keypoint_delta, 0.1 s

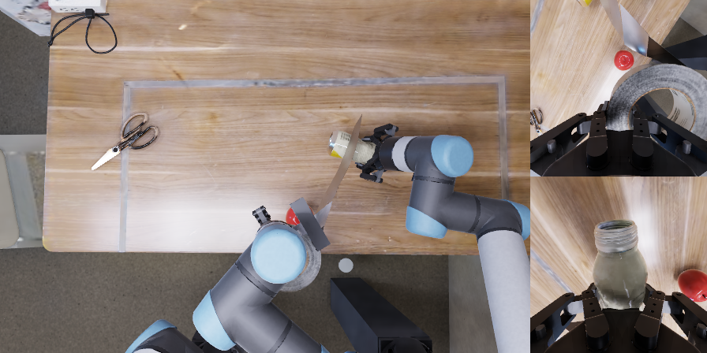R 242 1068 108, -37 92 11, -30 -1 -95, 51. L 18 888 -78, -1 100 0, 50 0 -86, 28. Camera 1199, 0 100 5, 100 0 0

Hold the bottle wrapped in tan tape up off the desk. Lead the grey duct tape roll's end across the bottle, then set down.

R508513499487499462511500537 L503488510487500524514500476
